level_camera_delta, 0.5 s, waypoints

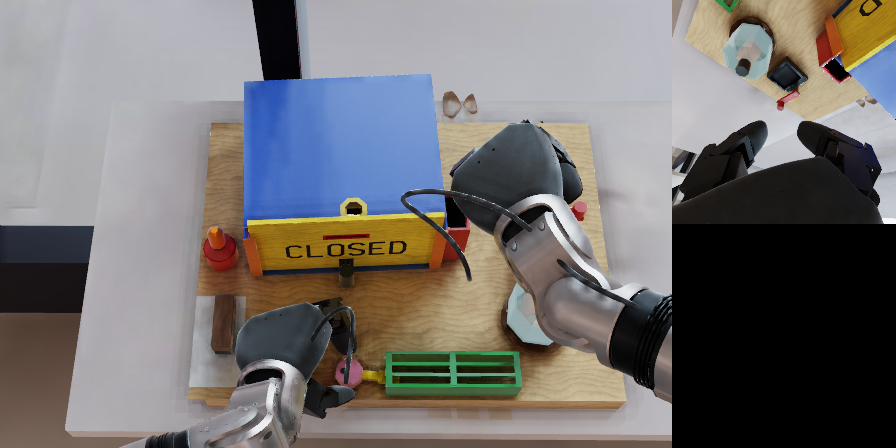R 157 699 368, 40 87 28, -67 7 74, 28, tips -12 58 127, -12 94 124, -47 34 57. L -2 848 264, 67 74 -7, 10 0 100, 33, tips 26 56 121, 29 96 126, 51 33 44. Camera 892, -1 89 45, 100 1 0

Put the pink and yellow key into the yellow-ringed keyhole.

R500500500500500500506t500501500i500499500 L501504500500500500467t499504499i499497499m500500500
